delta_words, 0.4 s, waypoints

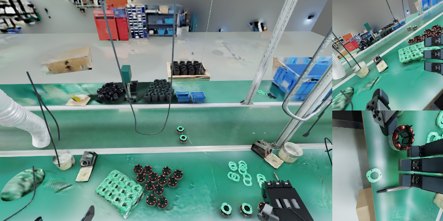R 437 777 234, 16 97 -16, -71 0 -70, 32, tips -112 -62 133, -116 -120 130, -76 -119 128, -53 -137 121. L -408 678 176, -29 35 89, 95 3 30, 114, tips -111 41 144, -161 174 130, -136 197 130, -109 215 122. Base. Camera 819, 0 66 75, 100 0 0

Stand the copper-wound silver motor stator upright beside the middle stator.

R down 6 tipaway 0 close 2t500500500i500500500m500500500r500501500 L right 0 tipaway 0t500500500i500499500m501499500r500500500 B500500500
